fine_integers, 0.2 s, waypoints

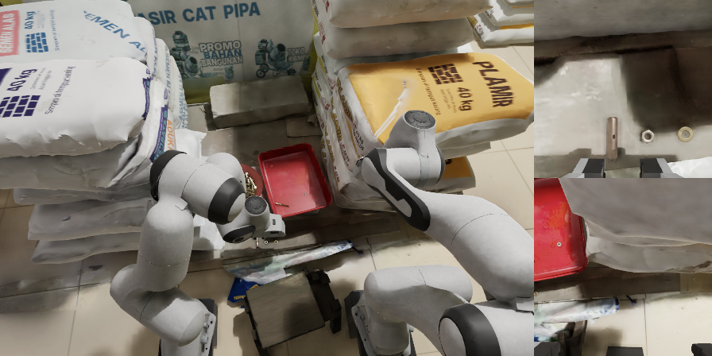R 332 -319 423, 1 2 -100, 2 -100 -2, 78. L 293 73 78, -1 0 -100, -3 -100 0, 21. Camera -152 43 1302, 50 -1 -87, -5 -100 -2
33197,-31867,42259,-31231,-255,-144,7760,29251,7307,7841,-31412,425,175,2101

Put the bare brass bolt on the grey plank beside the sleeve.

33198,-31869,42260,-31231,-254,-145,7760,30534,6967,17452,-31367,-2141,38,2099
